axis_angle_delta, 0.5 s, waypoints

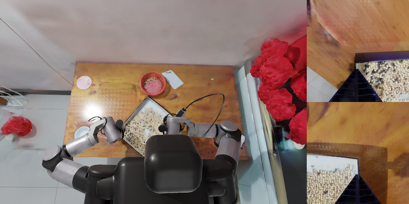R 301 -112 71, 33 -15 -93, -62 -78 -10, 2. L 234 227 73, 6 5 -100, 73 -68 1, 3. Camera 77 31 1231, 31 -2 -95, -3 -100 1

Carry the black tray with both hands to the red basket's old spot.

right position: -8.1 -10.6 -0.1; rotation: -0.01 0.03 -1.00 31.5; gripper: 0.0
left position: 11.1 -11.9 -0.1; rotation: 0.01 0.00 -1.00 31.5; gripper: 0.0
